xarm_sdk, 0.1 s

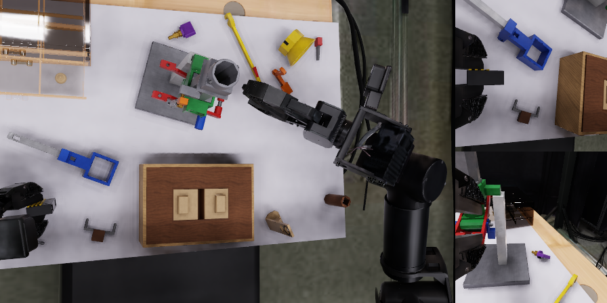R 420 -58 196, 45 76 -46, -13 -46 -88, 27. L 227 291 87, 13 -50 -85, -99 -13 -7, 18. Camera 292 202 876, 4 -30 -95, -1 -95 30
right.set_servo_cartesian([419.7, -58.3, 195.6, -117.9, -6.4, -27.2])
right.set_gripper_position(274)
left.set_servo_cartesian([226.9, 291.4, 86.9, -175.2, -30.9, -84.8])
left.set_gripper_position(181)

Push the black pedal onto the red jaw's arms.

right.set_servo_cartesian([419.5, -58.2, 195.8, -117.9, -6.5, -27.2])
right.set_gripper_position(272)
left.set_servo_cartesian([251.6, 276.6, 105.5, -165.2, -32.5, -93.1])
left.set_gripper_position(0)
